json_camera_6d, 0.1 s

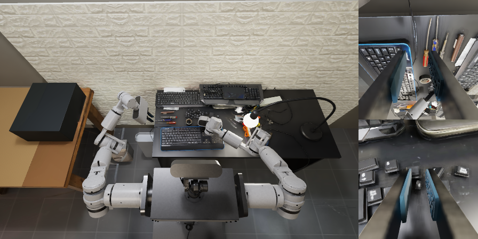R 241 -26 1463, 18 -33 93, 97 18 -13, 16. L -190 -5 1322, 40 39 83, 1 -91 42, 26. Camera 1283, -2 -49 -87
{"right": {"position": [0.241, -0.026, 1.463], "rotation": [0.129, -0.925, -0.358, 0.975, 0.184, -0.125], "gripper": 0.016}, "left": {"position": [-0.190, -0.005, 1.322], "rotation": [-0.918, 0.156, 0.363, 0.014, -0.906, 0.424], "gripper": 0.026}}

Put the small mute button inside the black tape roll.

{"right": {"position": [0.240, -0.023, 1.465], "rotation": [0.131, -0.924, -0.358, 0.975, 0.186, -0.122], "gripper": 0.014}, "left": {"position": [-0.190, -0.005, 1.322], "rotation": [-0.918, 0.156, 0.364, 0.014, -0.906, 0.424], "gripper": 0.025}}
